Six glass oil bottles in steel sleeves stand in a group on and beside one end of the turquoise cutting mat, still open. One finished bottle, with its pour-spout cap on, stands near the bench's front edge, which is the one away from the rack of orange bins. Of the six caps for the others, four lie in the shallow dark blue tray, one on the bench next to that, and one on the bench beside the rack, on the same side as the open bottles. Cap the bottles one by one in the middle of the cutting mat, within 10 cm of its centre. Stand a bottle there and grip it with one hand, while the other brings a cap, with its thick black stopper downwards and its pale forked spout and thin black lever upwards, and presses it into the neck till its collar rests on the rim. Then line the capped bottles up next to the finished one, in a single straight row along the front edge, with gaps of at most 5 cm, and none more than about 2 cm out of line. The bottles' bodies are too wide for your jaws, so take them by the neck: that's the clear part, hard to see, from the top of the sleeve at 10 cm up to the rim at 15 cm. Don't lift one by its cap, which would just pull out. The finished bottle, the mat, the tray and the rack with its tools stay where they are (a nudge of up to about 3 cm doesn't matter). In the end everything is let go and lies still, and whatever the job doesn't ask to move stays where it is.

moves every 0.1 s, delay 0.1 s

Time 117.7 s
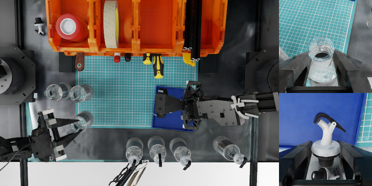C594 R544704227504600495508504600031 L455682213582554521524502403026

R485486492495497515490 L510483499
R492491495498498508490 L506490498
R497495497499499503490 L503495496
R498496497 L503495495
R499496497 L503496496
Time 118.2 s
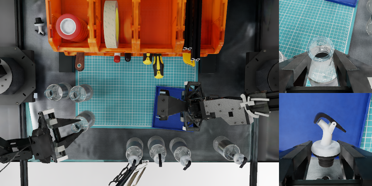C594 R540702226492599491505509599031 L457679214581554522525502403026

R499496498 L503495496
R499496498 L502496496
R499498498 L501498498
R500499498
hold
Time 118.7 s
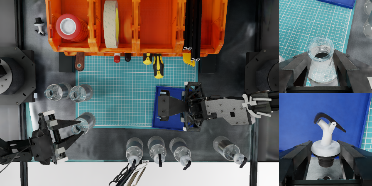C594 R540701225490599491505510599031 L458678213582553521524501403026

hold
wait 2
L515500501500502500490
L530499504500504500490
L529500507
R493498499499500505490 L531501508501504500490
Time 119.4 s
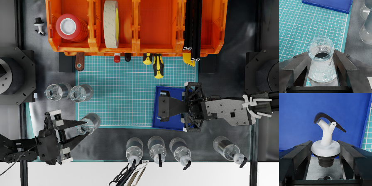C594 R540701225490599491504510599031 L464677213583553518521500402026

R486496499497500511490 L534502506501506500490
R484496498497500514490 L538502508501506501490
R484495499497500514490 L539502511501506501490
R484495500497500514490 L539501511500507501490
R483494500497500514490 L539501511500507500490
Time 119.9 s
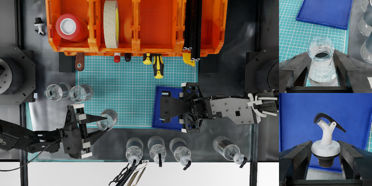C594 R535699224474596487501513599031 L479676216584553511513501401026

R482494500497500515490 L539502512500508500490
R481493501497501516490 L539502513500508501490
R483493501497501515490 L533503513500507501490
R482491501497501517490 L524508509499505500490
R479489502498501519490 L517514505499504500490
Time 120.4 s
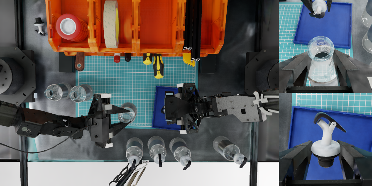C594 R527696223452586483496517598031 L495677221585553502501501400026

R477486502498501522490 L509519501
R477485502499501522490 L505521501
R478482502499501523490 L501518500
R479482501499501523490 L499516502
R480481499500502523490 L498513504
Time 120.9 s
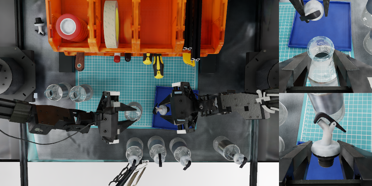C594 R518688224427566482491516598031 L499683221585553498497500400026

R482483498500502522490 L497513504
R484484498500502521490 L497510504
R485484499501503521490 L497508504
R486482499501503521490 L497506504
R488482499501504521490 L497505504
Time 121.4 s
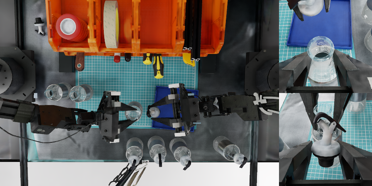C594 R510678223408536486489512599031 L499685221585553498497501400026

R489481500502504521490 L497505504
R490481499502505521490 L497505504500498502490
R491482499502505520490 L498503503
R491482499502505521490 L499502502
R486483499502506521490 L499502501
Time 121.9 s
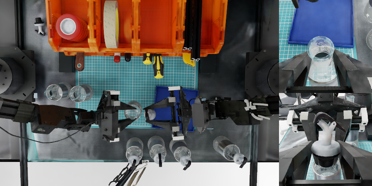C594 R505668223400505493493505600031 L499686221584554499498501400026

R483485498502506521490 L499502501
R481494497502504515490 L499502501
R482503498501502508490 L499502501
R484507499500501504490
R487507501
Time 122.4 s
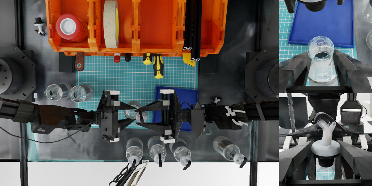C594 R499664222402483499498501600031 L499686221584553499499500400026

R489506501
R489506503500501502490 L499502501
R489506503 L499502501
R489506502
R490505503
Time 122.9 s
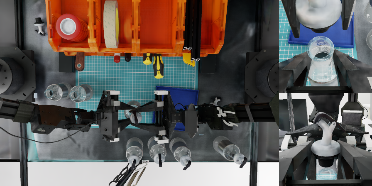C594 R495666221402480499499500600031 L499686221584553499498501400026

R493504503
R495502503
R497502503
R497502503
R497502503
R497502503
R498501502
